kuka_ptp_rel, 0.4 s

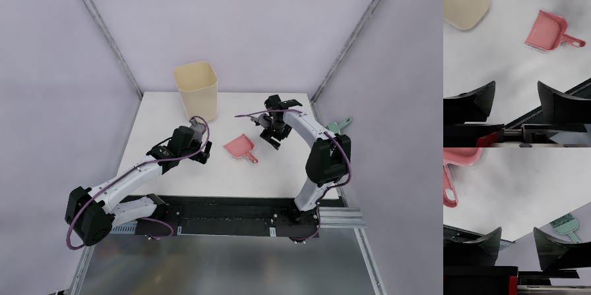R joints 17 104 86 -67 10 -35, 329 -259 120, 14 -14 -98, 77 -61 20, 72. L joints -35 64 44 -21 -3 -7, 258 127 140, 64 -39 -66, -48 -88 5, 96. Camera -121 12 835, 50 2 -87, 2 -100 -1

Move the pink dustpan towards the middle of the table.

R: PTP_REL {A1 5.40, A2 -1.94, A3 -3.55, A4 3.13, A5 -3.28, A6 11.73}
R: GRIP(72.7)
